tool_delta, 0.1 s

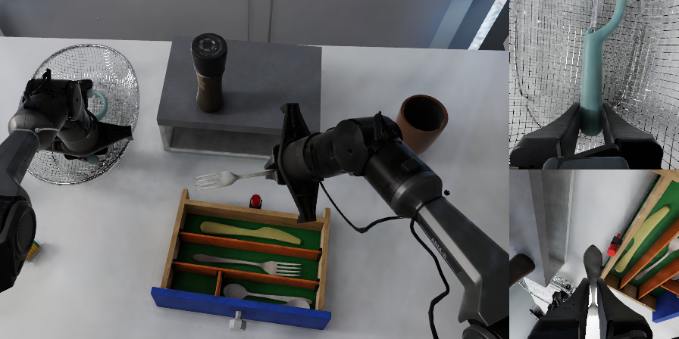R 50 696 384, -41 87 28, 15 37 -92, 9. L -272 835 494, -3 98 18, 99 0 16, 24. Camera 861, 2 87 48, 100 -3 0

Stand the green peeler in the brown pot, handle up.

R486533512492497515491 L500500474501499501476
